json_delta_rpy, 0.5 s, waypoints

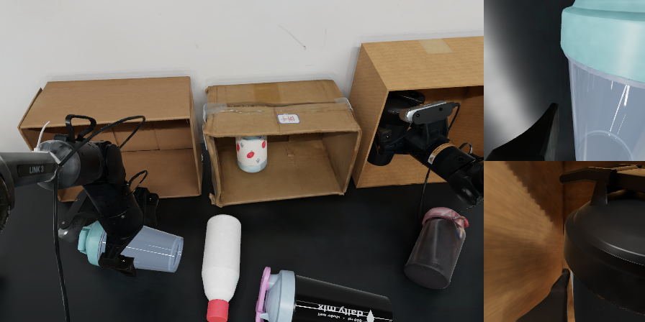R 600 -267 111, 92 30 -25, 31 -95 1, 83. L 365 239 48, -1 -8 -100, 98 -20 1, 98. Camera 15 44 635, 68 1 -73, -2 -100 -3

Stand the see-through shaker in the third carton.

{"right": {"position": {"x": 0.5, "y": 0.0, "z": 0.8}, "rotation": {"roll": 0.0, "pitch": -0.1, "yaw": 0.4}, "grip": 1.00}, "left": {"position": {"x": -0.1, "y": 0.0, "z": 0.0}, "grip": 0.62}}
